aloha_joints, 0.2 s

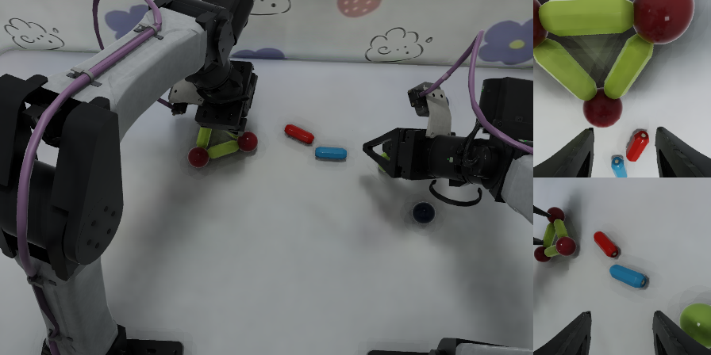R joints -6 89 42 -19 -44 -5, 321 -149 91, 38 65 -66, 28 -76 -59, 40. L joints -19 118 89 -56 11 -99, 375 68 68, 1 -20 -98, 98 -17 5, 40. Camera 48 1 721, 33 3 -94, 4 -100 -2
[-0.331, 2.068, 1.545, -0.970, 0.188, -1.731, 0.44, -0.111, 1.560, 0.741, -0.323, -0.765, -0.083, 0.45]

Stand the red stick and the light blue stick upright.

[-0.352, 2.099, 1.578, -1.010, 0.203, -1.708, 0.45, -0.039, 1.525, 0.750, -0.291, -0.589, 0.248, 0.44]
